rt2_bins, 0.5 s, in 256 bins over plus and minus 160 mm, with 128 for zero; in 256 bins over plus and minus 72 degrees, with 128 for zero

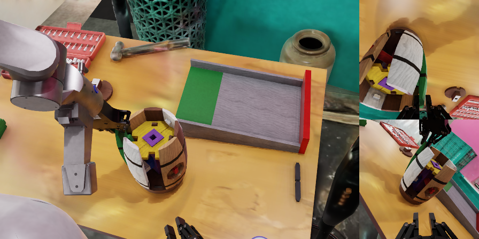R 245 -102 105, 87 42 -25, 49 -68 55, 18. L 401 40 170, 36 -5 -93, -13 99 -10, 11. Camera 12 -202 725, 60 17 -78, 19 -98 -8

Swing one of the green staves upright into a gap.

0 128 128 128 128 128 128 194 129 126 126 130 128 128 255
